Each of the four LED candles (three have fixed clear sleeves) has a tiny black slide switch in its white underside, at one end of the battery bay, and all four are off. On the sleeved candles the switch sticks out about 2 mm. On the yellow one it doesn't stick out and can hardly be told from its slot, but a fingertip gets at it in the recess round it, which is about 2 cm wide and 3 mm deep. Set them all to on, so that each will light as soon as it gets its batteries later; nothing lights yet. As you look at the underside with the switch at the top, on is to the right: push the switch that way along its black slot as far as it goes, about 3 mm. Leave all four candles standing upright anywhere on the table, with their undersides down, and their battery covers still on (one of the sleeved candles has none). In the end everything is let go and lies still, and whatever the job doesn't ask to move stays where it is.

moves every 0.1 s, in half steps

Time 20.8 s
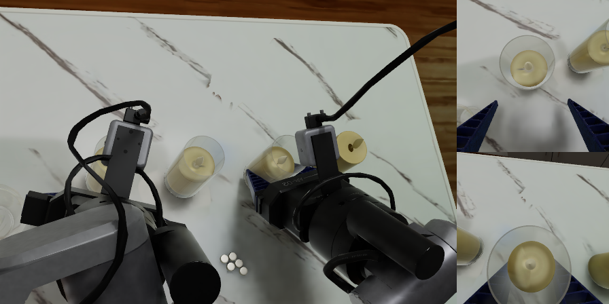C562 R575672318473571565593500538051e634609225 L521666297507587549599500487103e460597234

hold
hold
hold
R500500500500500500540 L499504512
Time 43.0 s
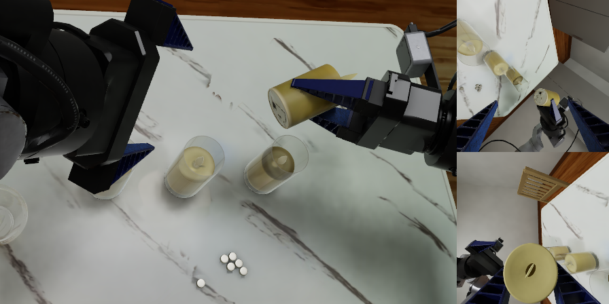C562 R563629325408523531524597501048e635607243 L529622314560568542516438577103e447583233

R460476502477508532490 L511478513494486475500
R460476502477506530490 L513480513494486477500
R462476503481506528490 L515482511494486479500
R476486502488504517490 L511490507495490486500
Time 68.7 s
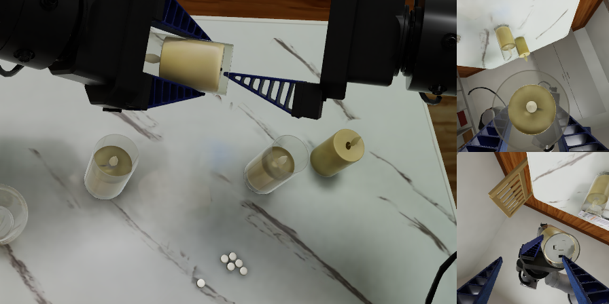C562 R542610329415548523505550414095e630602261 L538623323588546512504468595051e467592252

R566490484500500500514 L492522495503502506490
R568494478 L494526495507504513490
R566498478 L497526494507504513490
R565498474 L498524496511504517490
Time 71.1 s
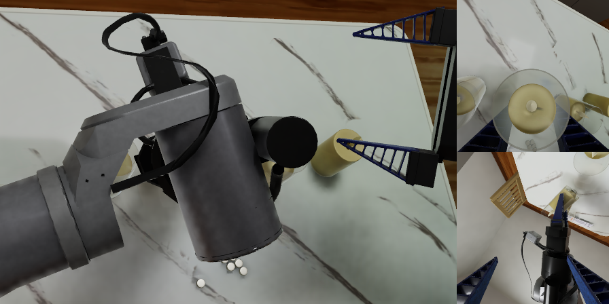C562 R570610318415548522505550414103e646602245 L544656315515588546587466537051e475595255

L505532492521514530490
L503532492519514530490
L501532494519512530490
L500532496521512530490e537520491
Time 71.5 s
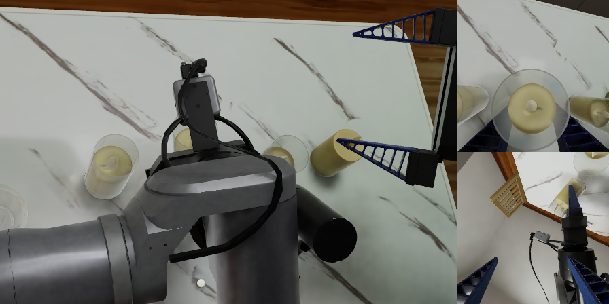C562 R570610318415548522505550414103e646602245 L546661315502581558595481523051e482598255

L500534498521512530490e537520489
L497534494518512528490
L494522495510506519490
L494518499507504513490
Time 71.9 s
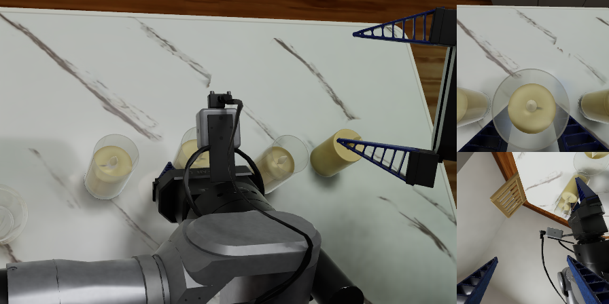C562 R570610318415548522505550414103e646602245 L546666314494574567599494515051e488601254

L496516504509504511490
L496518502507502511490
L498516500505502509490
L496510502504502504490
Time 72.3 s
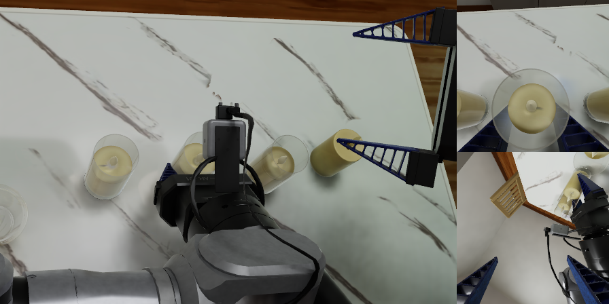C562 R570610318415548522505550414103e646602245 L547669314491571570599500512051e491602253

L494510501
L494512501
L492514501
L494510501
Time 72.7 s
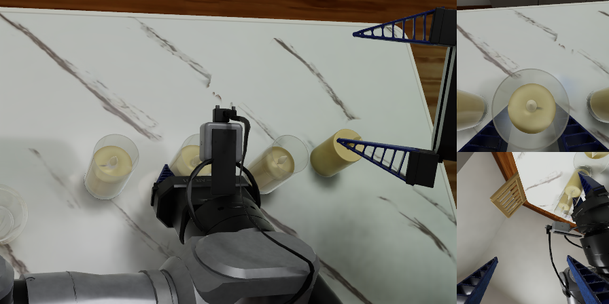C562 R570610318415548522505550414103e646602245 L546671314491571570599500512051e491602253

L496504500
hold
hold
hold
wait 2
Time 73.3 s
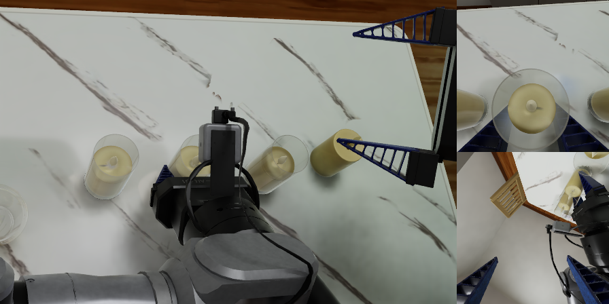C562 R570610318415548522505550414103e646602245 L546671314491571570599500512051e491602252

L498502502500500500540
L498500502500500500540
L498500502500500500540
L498500500500498502527
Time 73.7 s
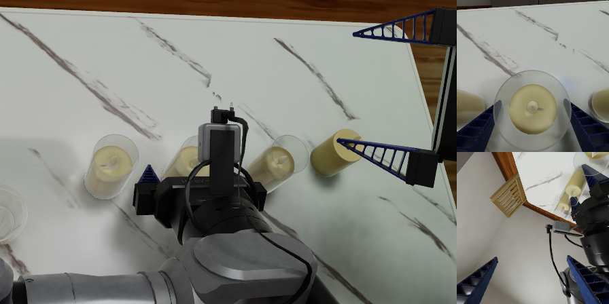C562 R570610318415548522505550414103e646602245 L546671314491571570599500512095e491602252

L500500500500500500512
L502500500500500500505
hold
hold
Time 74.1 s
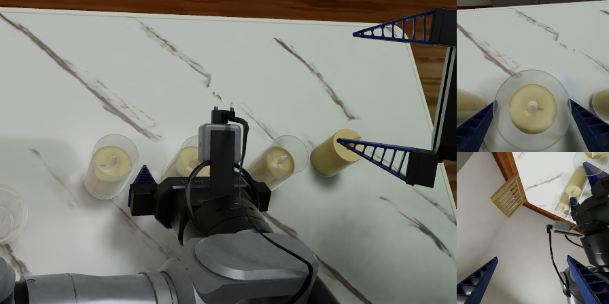C562 R570610318415548522505550414103e646602245 L546671314491571570599500513103e491602252

hold
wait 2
L503470484
L505442466
L510430459
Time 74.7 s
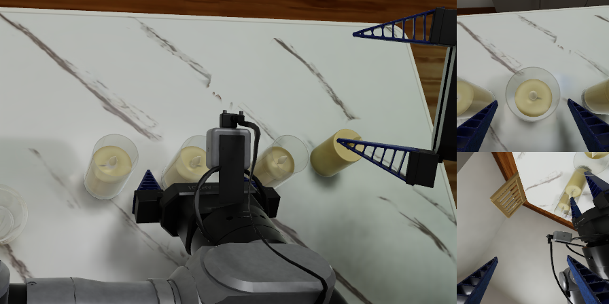C562 R570610318415548522505550414103e646602245 L546664309490570570599501513103e490602252

L508430461
L506458476
L505486494e499504492
Le499504492
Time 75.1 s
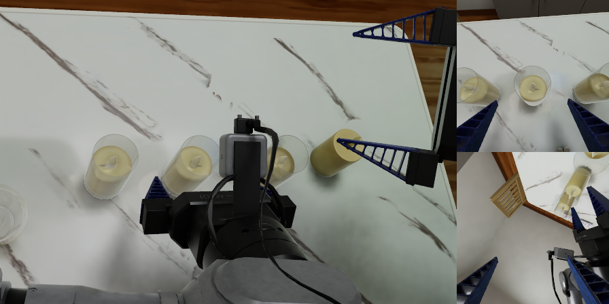C562 R570610318415548522505550414103e646602245 L547657306490570570599501513103e489602252

hold
hold
hold
hold
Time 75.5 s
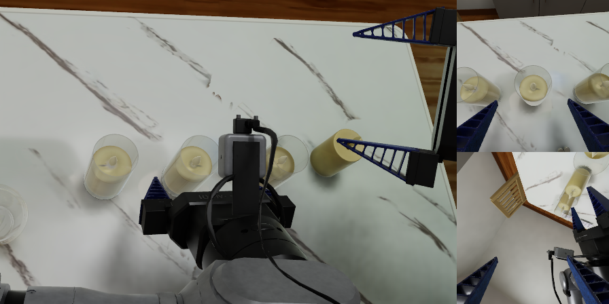C562 R570610318415548522505550414103e646602245 L547657306490570570599501513103e489602252

hold
hold
hold
hold
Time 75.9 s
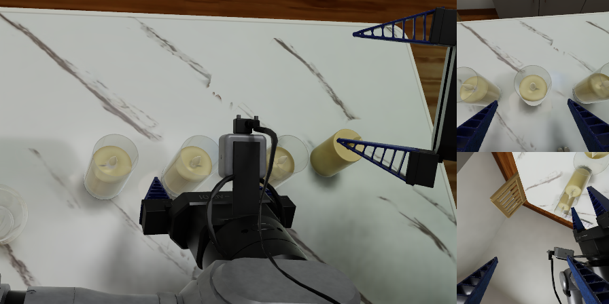C562 R570610318415548522505550414103e646602245 L547657306490570570599501513103e489602252

hold
hold
hold
hold
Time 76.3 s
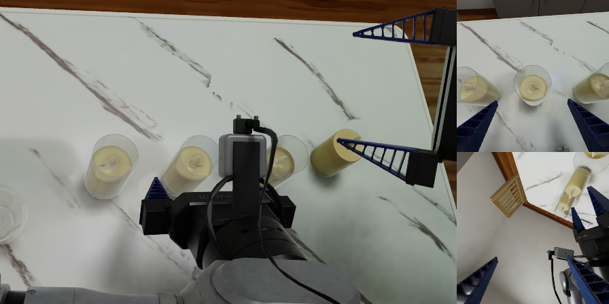C562 R570610318415548522505550414103e646602245 L547657306491570570599501513103e489602252

done
